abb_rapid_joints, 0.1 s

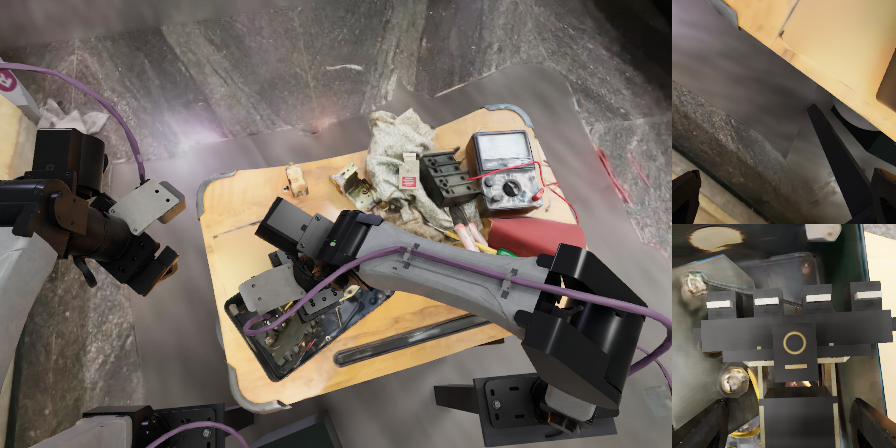R joints 57 113 80 -40 -15 -54, 198 77 72, -6 39 -92, 92 38 10, 61. L joints -4 81 68 -70 6 39, 258 276 159, 11 -11 -99, -69 -72 0, 89. Camera 53 21 798, 33 -3 -95, -9 -100 0
T_ROB_R: MoveAbsJ [57.1,113.0,80.4,-39.9,-15.2,-54.4], vmax, fine, tool0;
T_ROB_R: g_MoveTo 60.6;
T_ROB_L: MoveAbsJ [-4.0,80.9,67.7,-69.8,6.0,39.5], vmax, fine, tool0;
T_ROB_L: g_MoveTo 88.6;

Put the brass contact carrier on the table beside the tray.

T_ROB_R: MoveAbsJ [57.2,113.3,80.7,-39.6,-14.7,-54.4], vmax, fine, tool0;
T_ROB_R: g_MoveTo 44.5;
T_ROB_L: g_MoveTo 89.6;
